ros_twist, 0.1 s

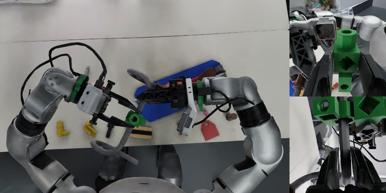R 252 7 334, -9 99 -13, -1 13 99, 12. L 205 24 359, -41 -90 -12, -91 42 -6, 26. Camera 176 -7 862, 15 2 -99, 3 -100 -1

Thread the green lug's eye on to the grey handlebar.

right_twist: {linear: {x: -0.019, y: 0.016, z: -0.012}, angular: {x: -0.39, y: 0.13, z: 0.01}}
right_gripper: {position: 0.000}
left_twist: {linear: {x: 0.000, y: 0.000, z: 0.000}, angular: {x: 0.00, y: 0.00, z: 0.00}}
left_gripper: {position: 0.000}
